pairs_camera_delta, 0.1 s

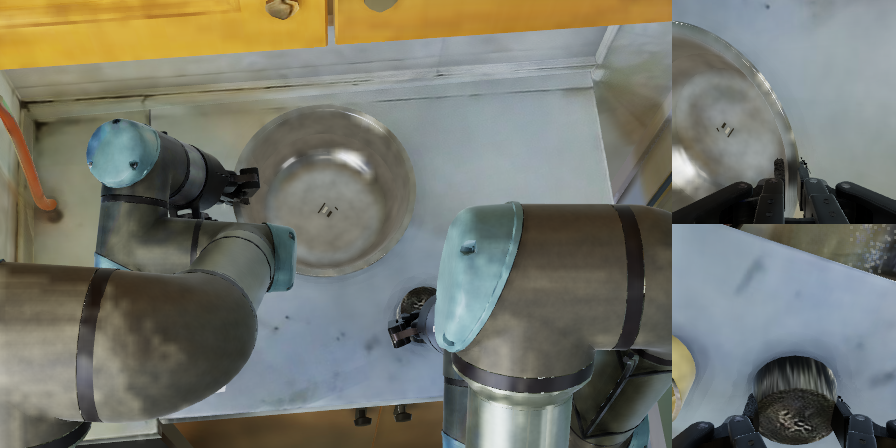R 123 120 1483, -14 -1 99, -93 34 -12, 57. L -134 -38 1478, 32 13 94, -94 18 30, 12. Camera 1465, 0 -34 -94

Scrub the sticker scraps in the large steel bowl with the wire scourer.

R: position x=+0 y=-3 z=-6 rotation rx=+0.1 ry=+0.0 rz=+0.0 grip=-40 | L: position x=+0 y=-1 z=-1 grip=-11
